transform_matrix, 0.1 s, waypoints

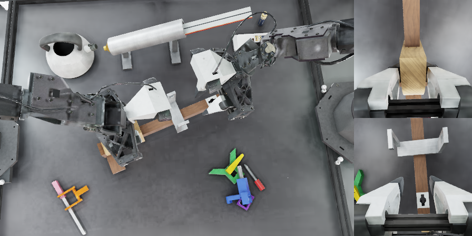R 48 -76 111, -21 53 -82, 96 29 -6, 39. L -7 93 89, 4 -11 -99, -94 -33 0, 30. Camera -164 -5 782, 26 -2 -97, -7 -100 0
right matrix: -0.206 0.956 -0.209 0.048 0.795 0.288 0.533 -0.076 0.570 -0.056 -0.820 0.111; gripper: 0.039
left matrix: 0.333 -0.942 0.040 -0.007 -0.936 -0.335 -0.110 0.093 0.117 -0.001 -0.993 0.089; gripper: 0.030

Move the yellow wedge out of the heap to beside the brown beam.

right matrix: 0.147 0.947 -0.287 0.016 0.926 -0.030 0.376 -0.086 0.347 -0.321 -0.881 0.115; gripper: 0.040
left matrix: 0.326 -0.945 0.039 -0.007 -0.939 -0.328 -0.105 0.093 0.112 -0.002 -0.994 0.089; gripper: 0.020
